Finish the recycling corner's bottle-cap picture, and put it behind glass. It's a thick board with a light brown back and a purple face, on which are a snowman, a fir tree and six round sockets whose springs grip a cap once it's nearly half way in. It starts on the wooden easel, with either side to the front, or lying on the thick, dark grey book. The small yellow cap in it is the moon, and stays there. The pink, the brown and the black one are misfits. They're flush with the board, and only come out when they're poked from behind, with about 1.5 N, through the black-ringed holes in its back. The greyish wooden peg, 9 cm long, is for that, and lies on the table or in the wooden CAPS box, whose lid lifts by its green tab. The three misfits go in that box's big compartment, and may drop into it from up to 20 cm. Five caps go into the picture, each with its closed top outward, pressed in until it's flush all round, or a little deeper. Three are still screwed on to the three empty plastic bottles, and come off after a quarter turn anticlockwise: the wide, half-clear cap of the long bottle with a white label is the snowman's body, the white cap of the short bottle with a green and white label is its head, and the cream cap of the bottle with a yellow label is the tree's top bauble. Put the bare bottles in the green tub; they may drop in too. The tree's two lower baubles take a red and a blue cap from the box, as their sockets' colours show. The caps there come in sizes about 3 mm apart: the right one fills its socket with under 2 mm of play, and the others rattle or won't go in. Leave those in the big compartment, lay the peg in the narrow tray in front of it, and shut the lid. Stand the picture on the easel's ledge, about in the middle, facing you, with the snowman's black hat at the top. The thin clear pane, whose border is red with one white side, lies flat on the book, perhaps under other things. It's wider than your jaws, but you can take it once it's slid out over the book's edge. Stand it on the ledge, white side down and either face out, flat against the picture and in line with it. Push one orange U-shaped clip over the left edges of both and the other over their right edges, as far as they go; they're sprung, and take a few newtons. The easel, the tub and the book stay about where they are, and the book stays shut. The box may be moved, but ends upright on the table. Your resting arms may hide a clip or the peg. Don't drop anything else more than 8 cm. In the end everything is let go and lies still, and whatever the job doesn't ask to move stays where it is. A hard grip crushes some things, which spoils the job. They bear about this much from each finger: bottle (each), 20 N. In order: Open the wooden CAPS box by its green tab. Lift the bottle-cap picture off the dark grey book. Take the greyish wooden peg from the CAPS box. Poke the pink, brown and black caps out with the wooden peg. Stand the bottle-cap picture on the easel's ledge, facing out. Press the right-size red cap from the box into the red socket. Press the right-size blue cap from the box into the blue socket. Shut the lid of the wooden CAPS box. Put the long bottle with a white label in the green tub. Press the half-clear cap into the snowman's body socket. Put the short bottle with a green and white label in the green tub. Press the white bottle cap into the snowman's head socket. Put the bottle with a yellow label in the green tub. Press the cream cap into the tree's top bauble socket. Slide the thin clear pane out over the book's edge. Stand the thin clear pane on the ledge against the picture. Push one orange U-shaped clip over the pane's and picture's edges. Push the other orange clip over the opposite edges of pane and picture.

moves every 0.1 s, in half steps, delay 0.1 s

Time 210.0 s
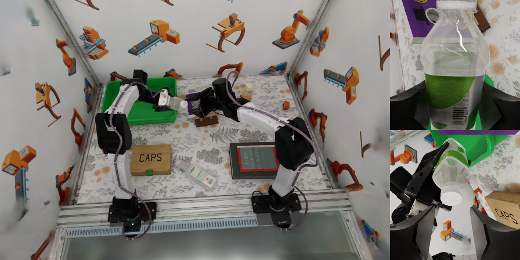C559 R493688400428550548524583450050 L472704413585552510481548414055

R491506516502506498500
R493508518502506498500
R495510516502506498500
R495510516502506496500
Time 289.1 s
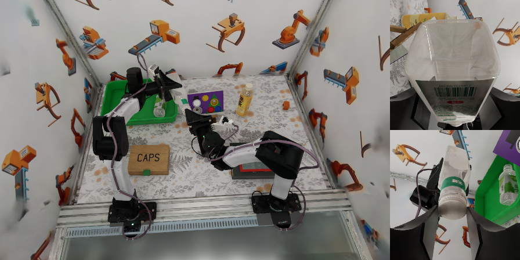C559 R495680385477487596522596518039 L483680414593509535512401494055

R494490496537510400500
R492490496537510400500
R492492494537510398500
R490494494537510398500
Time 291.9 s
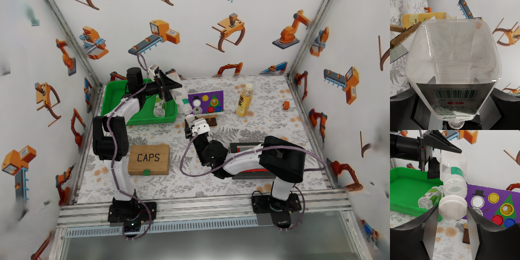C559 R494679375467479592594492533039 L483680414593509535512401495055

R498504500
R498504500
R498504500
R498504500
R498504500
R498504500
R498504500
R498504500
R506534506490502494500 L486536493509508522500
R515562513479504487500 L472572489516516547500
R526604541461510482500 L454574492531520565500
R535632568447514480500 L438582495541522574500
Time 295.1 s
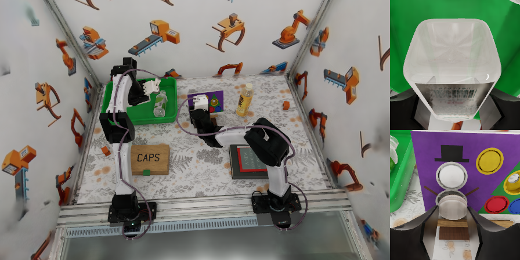C559 R502712410487527595599496515039 L420716429503596526521525405055

R494494504 L473586479481508513500
R496492502 L477554483488506509500
R498496502 L478520493494504508500
L480516489494502508500
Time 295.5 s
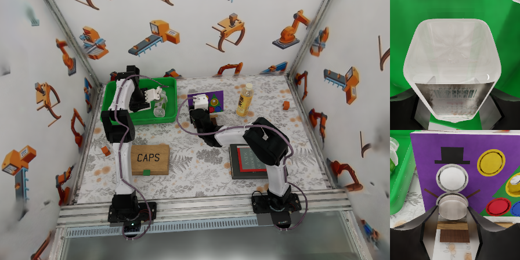C559 R502712410487527595599498514039 L419726428501598521516520403055

L483516481490500508500
L483516481490500508500
L485516479490500506500
L489516479490500504500
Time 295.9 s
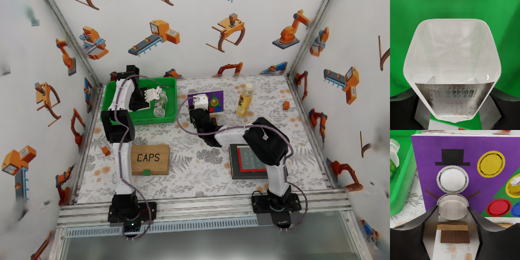C559 R502712411487526596599498514039 L418726429499598522516521404055

L495514484490500502500
L498506492
L502504494
L502504494
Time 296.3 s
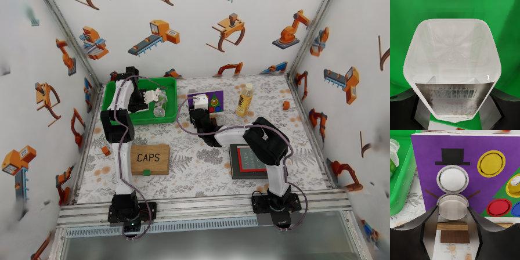C559 R502712411487526596599498514039 L416728427497598519515519403055

L502504496
L502504498
L502506500
L502508500
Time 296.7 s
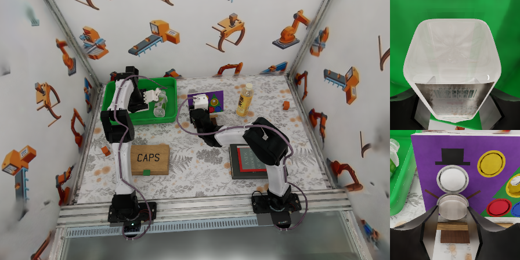C559 R502712411487526596599498514039 L416727427497598519515519403055

L502508498
L502504498
hold
hold
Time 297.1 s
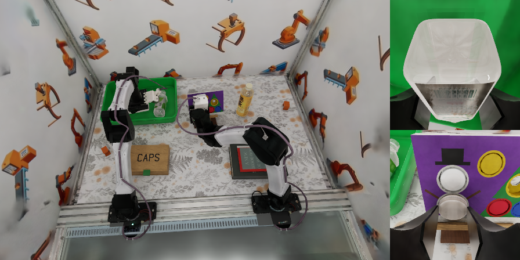C559 R502712411487526596599498514039 L416728427497598517515518403055

L502500500502500500527
L502500500502500500527
L502500500500500500515
hold
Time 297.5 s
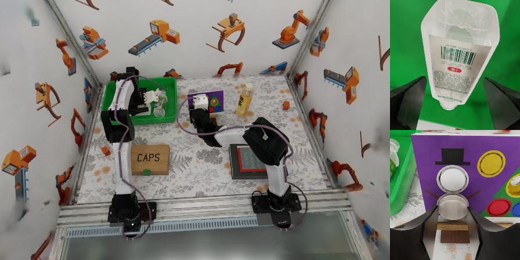C559 R502712411487526596599498514039 L416728427497599517515517403081

L502496502
L502496502
L502496502
L502498502
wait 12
R498500500
hold
R498500502500498502500
hold
R500500502
R502500504
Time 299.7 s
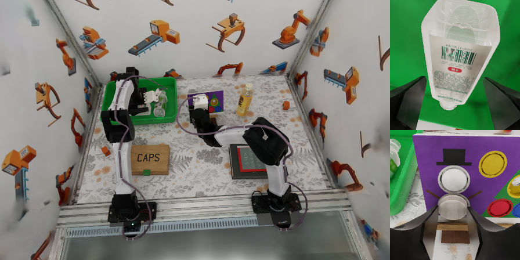C559 R501712411486526595599498515039 L416728427497598517515517403081

R502502506
R502502506
R502502506
R500498506
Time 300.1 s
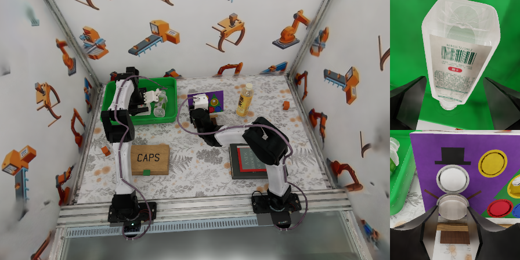C559 R502713411486527595599498515039 L416728427497598517515517403081

R498496506
R498494506
R498494504
R500494504
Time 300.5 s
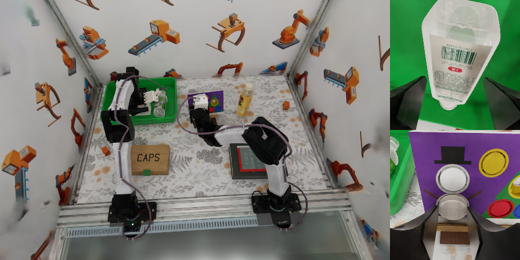C559 R502713411486527595599498515039 L416728427497598517515517403081

R500494504
R500494504
R500494504
R500494504
R500494504
R500494502
R500494502
R500494502
R500494502
R500494502
R502504498497502512500
R504514494493506522500
R502520492496500494500
R501526486498492462500
R505528486495496482500
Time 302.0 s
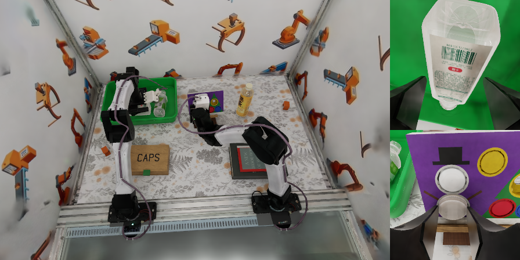C559 R501713412485527595599502515039 L416728427497598517515517403081

R507532486489504512500
R505530486492500494500
R503530484498492466500
R507530488495498484500
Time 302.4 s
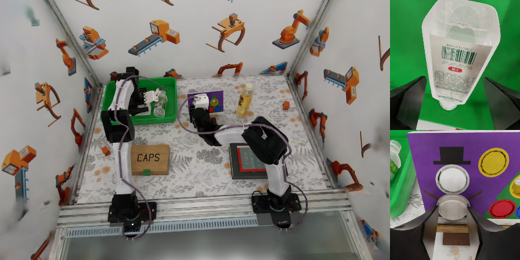C559 R501713412485527595599501515039 L416728427497598517515517403081

R508528490490504510500
R504526490490500498500
R503526488493494474500
R506524490491498486500
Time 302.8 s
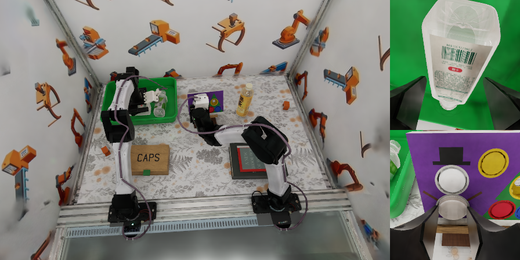C559 R501713412485527595599501515039 L416728427497598517515517403081

R508522494488504505500
R504520494490502496500
R502516494493498482500
R504514496493498486500
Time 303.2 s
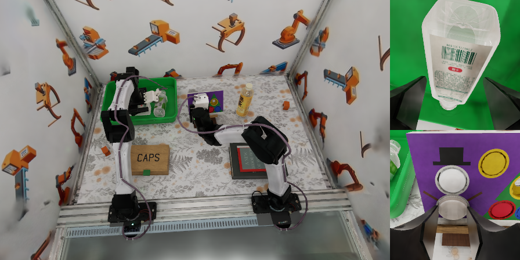C559 R501713412485527595599502515039 L416728427497598517515517403081

R506512498492500494500
R504510498494500496500
R504510498494500496500
R504510496494500496500
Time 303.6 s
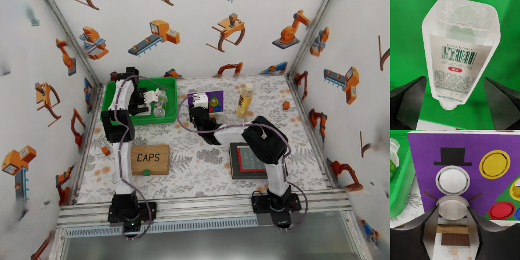C559 R501713412486528595599500515039 L416728427497598517515517403081

R504510498494500496500
R504510498494500496500
R504510496494500496500
R504510496494500496500
R504508496
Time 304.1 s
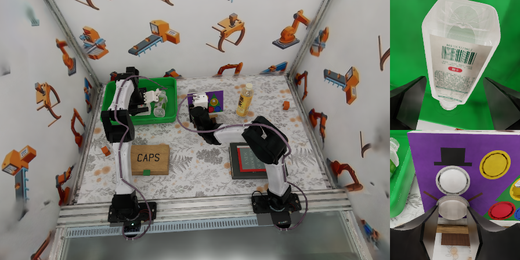C559 R501713413486529595599500515039 L416728427497598517515517403081

R504508496
R504508496
R504508496
R504508496
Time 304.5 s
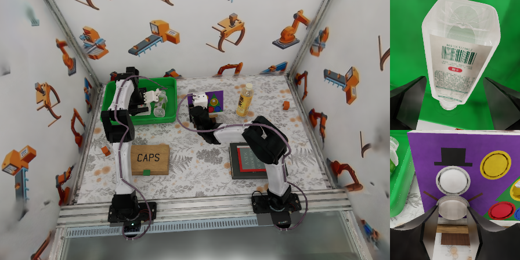C559 R501713413486530594599499515039 L416728427497598517515517403081

R504508496
R504508496
R504508496
R502504498498500498514
R500500498500500500508
hold
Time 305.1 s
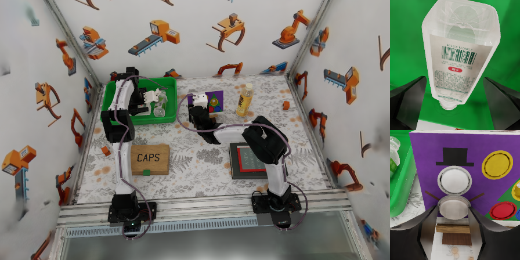C559 R500713412485530594599500516046 L416728427497598517515517403081

R506500496
R506498490
R507494486
R507494484
R507488480500502496500
R507482476498502496500
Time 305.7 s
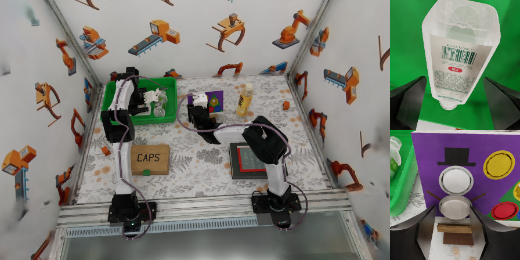C559 R500713412484530594599501516048 L416728427497598517515517403081

R507480478
R505474480
R503468486
R501468486506500502500
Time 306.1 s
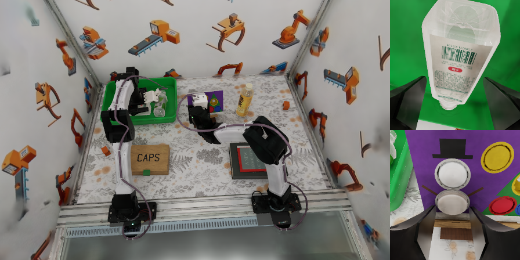C559 R501715411486534593599499516048 L416728427497598517515517403081

R501468486506500502500
R499468486508500502500
R500472490506502502500
R500486492
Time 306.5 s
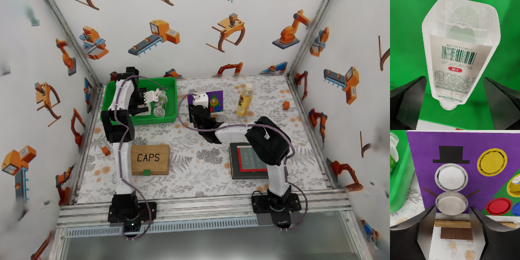C559 R502712411485532593599500516048 L416728427497598517515517403081

R498498494
hold
hold
hold
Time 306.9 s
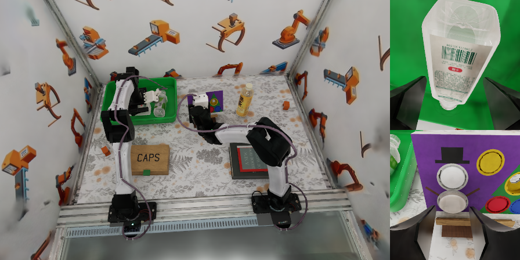C559 R502711410486532594599499515048 L416728427497598517515517403081

hold
hold
hold
R496500502502498500495
R496500502502498500495
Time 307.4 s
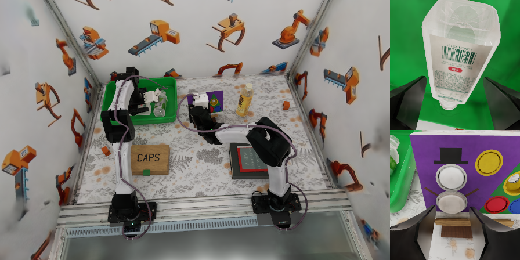C559 R502711410486531594599500514046 L416728427497598517515517403081

R498502504500498498491
R500506506500498498491
R500508506498498498491
R500508508498498498491
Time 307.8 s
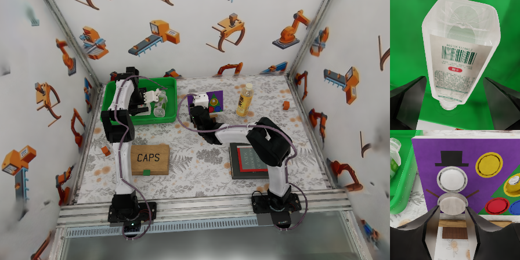C559 R501710410486530594599500515035 L416728427497598517515517403081

R500510510498498498491
R497512512498498498491
R495514512498498498491
R495514512498498498491
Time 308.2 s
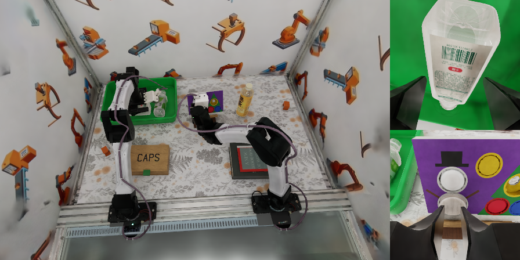C559 R501710410486530594599500515021 L416728427497598517515517403081

R495516514498498496491
R495518516498498496493
R495520518498498496494
R495520520498498496495
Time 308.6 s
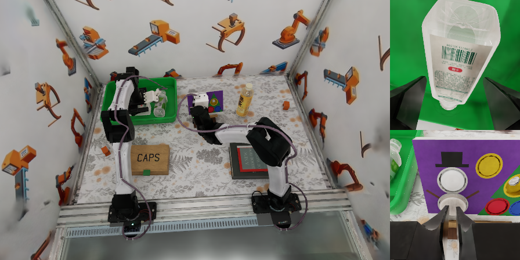C559 R501710410486530594599500515008 L416728427497598517515517403081

R497522522498498496495
R497524522
R495522522
R493522522
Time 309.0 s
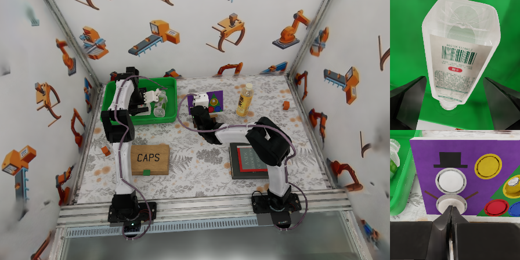C559 R502711411486530595599500514000 L416728427497598517515517403081

R493520520
R493518520
R493518518
R491518516
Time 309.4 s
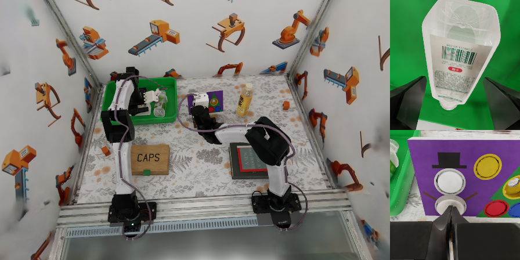C559 R502711412487530595599500514000 L416728427497598517515517403081

R491518516
R495518512
R498512508
R498508504
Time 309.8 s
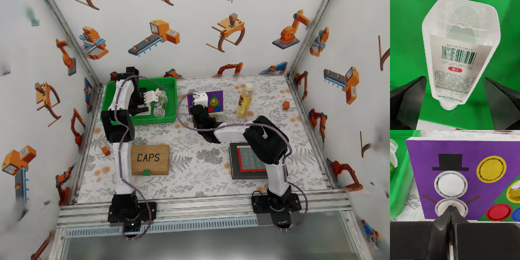C559 R501712413486530594599499514000 L416728427497598517515517403081

R500506502
R500504502
R500504502
R500504500
R500504500
R500504500
R500504500
R500504500
R502504500
R502504500
R500500496
R500496492
R501494488
R501492484
R501496480
R499502476
R501504480
R505504484
R505504488
R503506488
R500508490
R498508490
R500510492
R500512494
R502514496
R502516498498502500500
R502516498
R502516498
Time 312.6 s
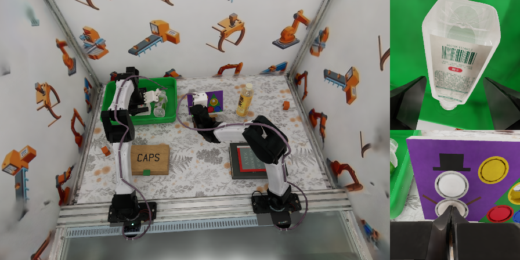C559 R501713414486530594599499515000 L416728427497598517515517403081

R502516498
R504516498
R504516498
R504516498
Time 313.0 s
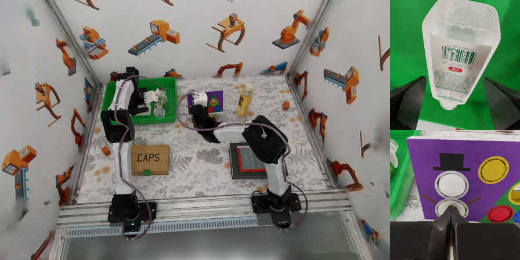C559 R501713414486530594599499515000 L416728427497598517515517403081

R504516496
R504516496
R504516496
R504516496
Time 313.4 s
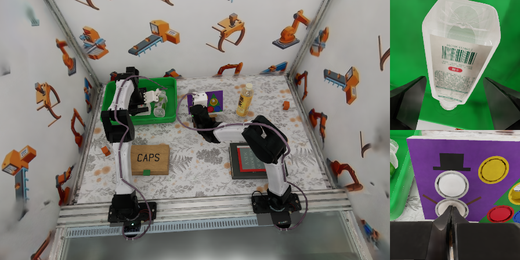C559 R501713414486529595599499515000 L416728427497598517515517403081

R504516496
R504516496
R504516496
R504514496
R504516496
R507506476494502496500 L500480500
R508498458494502496500 L500462500
R512488449492502492500 L512450501504500498500
R519478441489502487500 L527462489502500496500
R519448445490502490500 L546468498512496493500
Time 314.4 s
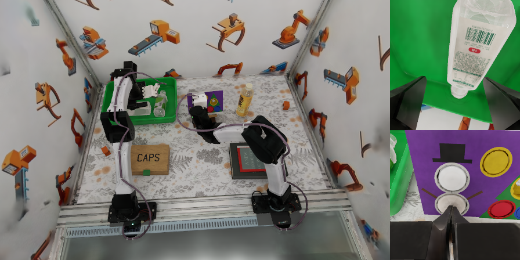C559 R501716412486533593599497515000 L416720430497597525515525404081

R518412457498504494500 L567446521530492491500
R520394465500506496500 L591410534551490486514
R519390469500506494500 L604382545567488481514
R524378467498506492500 L613378527571486475507
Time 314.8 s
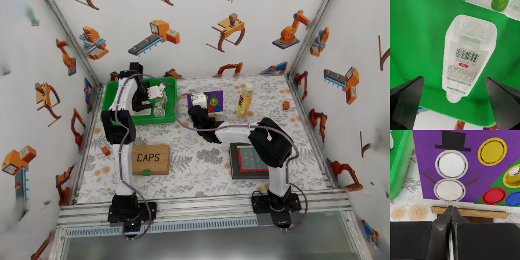C559 R502712407488540591598492517000 L425718429499595530518530406091

R532370459498506490500 L617388515571484469500
R552352456498506492500 L624410500566482465500
R570340455498508494500 L631424492562482461500
R596342458498510498500 L633438488558480459500
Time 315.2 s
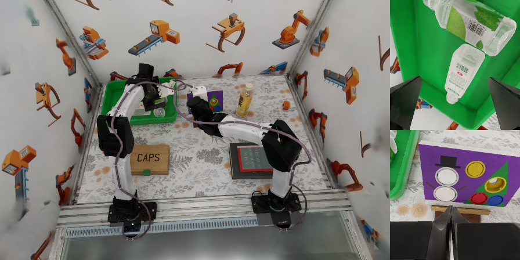C559 R505697405490543590598488517000 L444707425507584553527550418095

R612350461500510500500 L633444484554480456500
R634378462498512502500 L629444486550478456500
R640400462496512504500 L627446486548478454500
R640424456496510506500 L627446484544476450500
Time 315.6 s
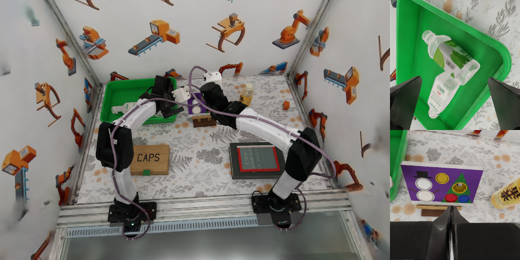C559 R520678403494544590599489511000 L465707417517572567539557428095

R640440452496508508500 L627448480542476448500
R639460442496508508500 L629444478541476444500
R635476436496506508500 L629442474539478440500
R621490434498506508500 L627438472537480436500
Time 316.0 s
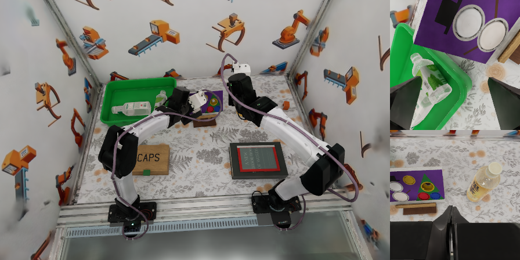C559 R543669400500545589600495503000 L487707410524560576554557438095

R611496435500508508500 L627434472535482432500
R569496447 L627434474533484429500
R532492461 L625440474531486429500
R505492472502494498500 L621452478527490429500
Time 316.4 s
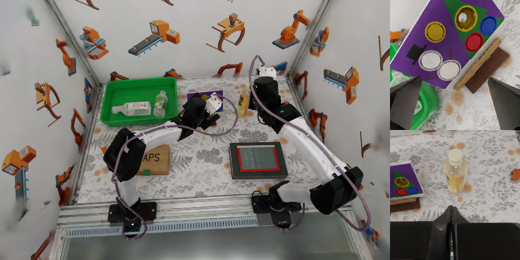C559 R560669394505546589600500495000 L508703402535543583570547446095

R503496474502494498500 L619470479523492431500
R503494474 L615484487523494433500
R505494474 L612486493523494435500
R505488480 L610490509527496433500
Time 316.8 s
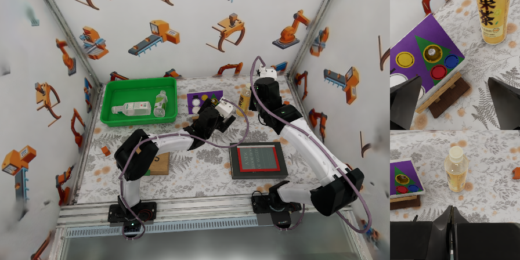C559 R560670393503547588600500496000 L527703398544525586581531450095

R503486486 L609486523529496431500
R500494492 L596488538531496433500
L582492544531496437500
R500506500 L564496537526496447500
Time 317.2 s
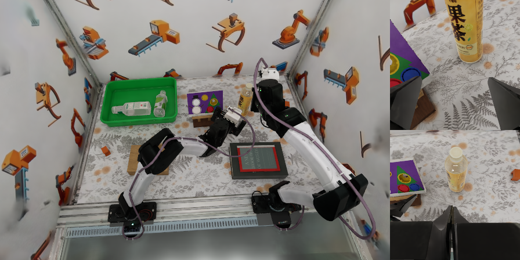C559 R560668391502545589600500498000 L543713400547510588586517452095

L551502530524496453500
L539508526518498463500
L535516526515498469500
L531502531513500475500
